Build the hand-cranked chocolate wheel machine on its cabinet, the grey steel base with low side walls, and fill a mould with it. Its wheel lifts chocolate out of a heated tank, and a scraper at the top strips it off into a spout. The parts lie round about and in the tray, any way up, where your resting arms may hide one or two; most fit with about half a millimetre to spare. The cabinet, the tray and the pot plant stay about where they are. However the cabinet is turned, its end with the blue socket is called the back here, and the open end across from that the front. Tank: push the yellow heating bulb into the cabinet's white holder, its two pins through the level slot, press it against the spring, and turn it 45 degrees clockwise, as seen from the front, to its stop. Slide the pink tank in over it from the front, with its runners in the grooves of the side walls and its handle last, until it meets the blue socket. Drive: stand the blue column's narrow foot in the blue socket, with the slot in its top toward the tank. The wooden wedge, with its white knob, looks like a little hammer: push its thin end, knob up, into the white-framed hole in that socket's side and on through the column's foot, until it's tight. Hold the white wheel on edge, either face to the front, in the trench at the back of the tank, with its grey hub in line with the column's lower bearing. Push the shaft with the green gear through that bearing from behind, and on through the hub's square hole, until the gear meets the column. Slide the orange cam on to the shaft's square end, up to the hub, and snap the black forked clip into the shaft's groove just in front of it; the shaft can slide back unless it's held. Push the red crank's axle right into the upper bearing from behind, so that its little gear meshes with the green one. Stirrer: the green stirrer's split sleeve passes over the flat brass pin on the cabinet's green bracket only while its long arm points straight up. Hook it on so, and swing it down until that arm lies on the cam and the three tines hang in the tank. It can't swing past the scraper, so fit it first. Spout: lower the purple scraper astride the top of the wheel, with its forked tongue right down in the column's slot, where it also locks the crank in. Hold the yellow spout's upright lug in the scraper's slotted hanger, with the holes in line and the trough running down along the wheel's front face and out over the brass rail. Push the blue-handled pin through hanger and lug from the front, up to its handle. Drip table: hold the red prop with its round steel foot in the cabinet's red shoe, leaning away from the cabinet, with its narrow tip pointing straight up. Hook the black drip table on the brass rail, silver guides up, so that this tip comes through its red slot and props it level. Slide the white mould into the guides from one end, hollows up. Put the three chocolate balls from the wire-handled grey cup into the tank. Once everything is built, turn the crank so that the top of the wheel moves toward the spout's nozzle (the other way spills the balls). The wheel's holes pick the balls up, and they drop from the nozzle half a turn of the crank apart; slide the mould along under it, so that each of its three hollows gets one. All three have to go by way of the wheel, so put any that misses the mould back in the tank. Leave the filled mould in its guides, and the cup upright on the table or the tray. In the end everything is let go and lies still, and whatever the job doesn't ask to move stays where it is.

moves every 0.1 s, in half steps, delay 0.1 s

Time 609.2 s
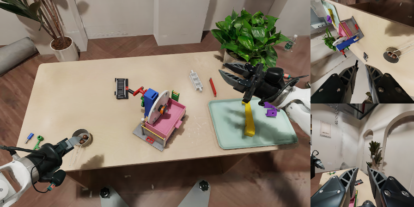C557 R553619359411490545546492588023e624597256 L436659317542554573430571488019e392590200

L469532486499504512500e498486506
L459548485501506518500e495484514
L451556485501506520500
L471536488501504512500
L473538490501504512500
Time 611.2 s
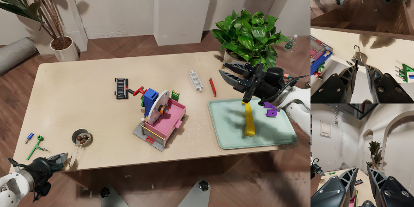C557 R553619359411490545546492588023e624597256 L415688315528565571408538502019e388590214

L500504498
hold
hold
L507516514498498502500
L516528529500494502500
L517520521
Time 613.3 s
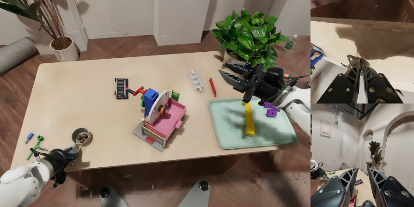C557 R553619359411490545546492588023e624597256 L420699326524565572407537497003e386596232

L504500498
hold
hold
hold
hold
L500480498500500498498
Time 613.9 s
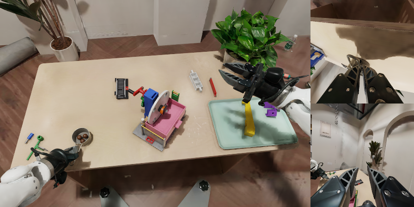C557 R553619359411490545546492588023e624597256 L421699326524566571407537497003e386595231

L500458498498500496498
L502428506499500492498
L507412510499500490498
L515396511499500488498
L521388509497498486498
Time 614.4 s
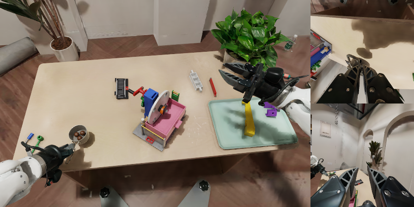C557 R553619359411490545546492588023e624597256 L422685324529568567410543495003e386592221

L527382510497498486497
L531384510497500486497
L550394509497500486497e505486480
L566406506497500486497e502486496
L574436503497502490497
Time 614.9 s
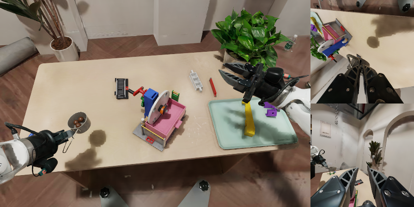C557 R553619359411490545546492588023e624597256 L432659325538568563417555489003e388590212

L568458504499500492497
L570464502497500490497
L542474503
L542480505500500496497
L558484504499498492497
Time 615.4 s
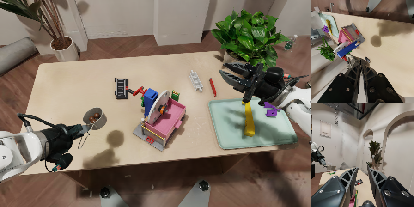C557 R553619359411490545546492588023e624597256 L447651324543568559422561486003e387590215

L576480501499502490497
L544486503
L546488503498500494497
L560490504497498492497
L576488501497502490497
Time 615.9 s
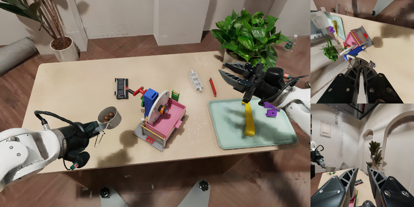C557 R553619359411490545546492588023e624597256 L461649324547567557426565483003e386591222

L546490501498500494497
L546494501498500494497
L560494504499500492497
L574496499497502490497
L546500499496500494497
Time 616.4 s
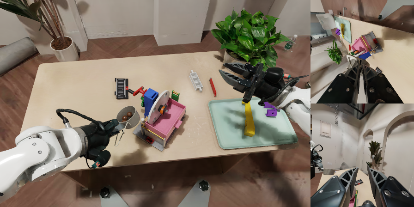C557 R553619359411490545546492588023e624597256 L477647324552565555431570481003e386592233

L546500499496500494497
L560500500497498492497
L572502496495500492497
L546500497496500494497e510526537
L544500501498500494497e512532535
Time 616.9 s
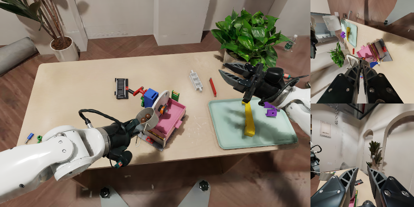C557 R553619359411490545546492588023e624597256 L491648322556565552436573478003e388595247

L560498506499498490497
L572502502497500490497
L542502503496500494497
L542506501496500494497
L558510504497498492497
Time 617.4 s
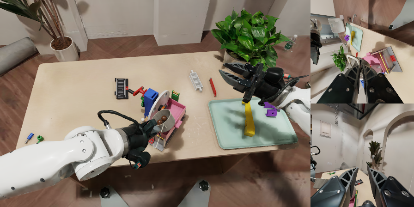C557 R553619359411490545546492588023e624597256 L505649322561562550441577476003e393602258

L572514498495498490497
L542508503496498494497
L536522504496500494497
L544536507497498492497
L546540503495498492497
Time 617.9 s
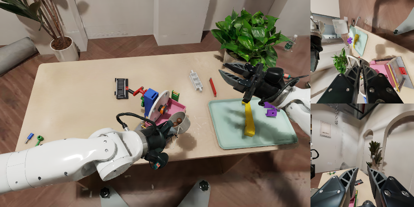C557 R553619359411490545546492588023e624597256 L519653322565560547447580472003e400608268

L524540507497498492497e518538505
L503538514496498494497e505532490
L495534516496498496497
L497522518500498496497
L499512510
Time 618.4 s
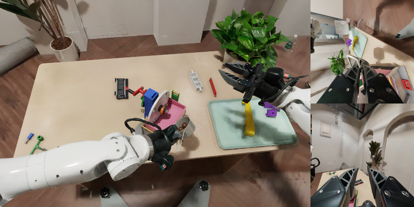C557 R553619359411490545546492588023e624597256 L523663323568558545451582469003e403615269

L496510508500498498497
L491508511
L485512513498498498497
L487510513
L487508513
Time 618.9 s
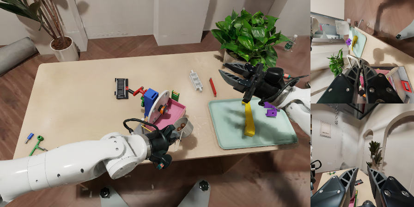C557 R553619359411490545546492588023e624597256 L521665324569557544453582468003e403616268

L489508511500498498497
L491506509
L494502508
L498500506
L498498506
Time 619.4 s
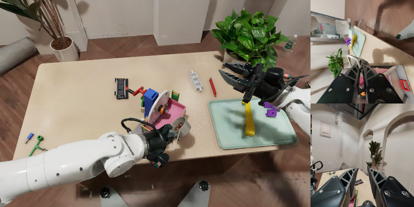C557 R553619359411490545546492588023e624597256 L520667325569557544454582467003e402616267

L498498506
L498498504
L498498504
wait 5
L496498504493500488497
L494494508486500475497
L485498511482498473497
L487496511482498473497
L485498511482498473497
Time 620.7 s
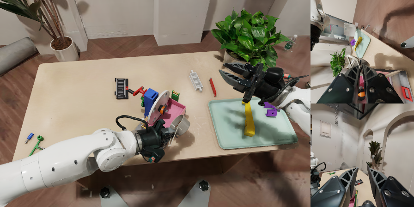C557 R553619359411490545546492588023e624597256 L519665327579548539469585458003e400617263

L485500511482498473497
L483504511482498473497
L485504511482500473497
L483504511482500473497
L483502511482500473497
